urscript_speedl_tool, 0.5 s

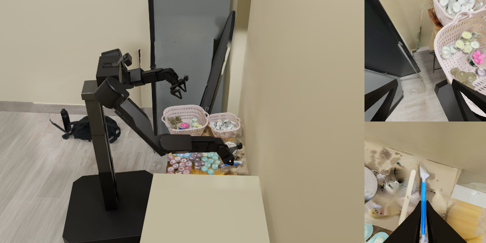R 280 1228 1374, 48 87 11, 23 0 -97, 8. L 4 1094 1935, 54 82 -17, -30 0 -95, 99. Camera 1255, 0 56 83, 100 0 0

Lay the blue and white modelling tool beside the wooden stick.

speedl(in_tool([-0.005, 0.000, 0.008, 0.00, 0.00, 0.00]), a=5) # right
rq_move(251) # right
speedl(in_tool([0.000, 0.000, 0.000, 0.00, 0.00, 0.00]), a=5) # left
rq_move(3) # left
